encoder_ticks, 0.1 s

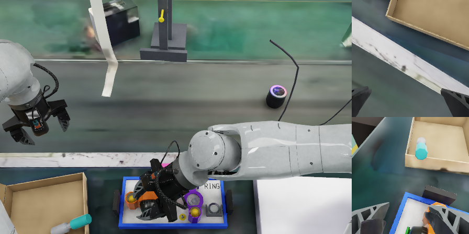R joints 18 -54 -31 -119 70 14 26, 267 85 114, -18 68 -71, 95 30 4, 45. L joints 127 75 -80 -85 -21 -51 -22, 446 340 145, 0 0 -100, -50 86 0, 76. Camera 0 11 855, 58 -1 -81, 0 -100 1
2251,1430,1692,694,2847,2203,2344,45,3498,2905,1139,1084,1810,1465,1794,76

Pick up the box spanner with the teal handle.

2132,1367,1750,736,2875,2167,2258,46,3498,2905,1139,1084,1810,1465,1794,76
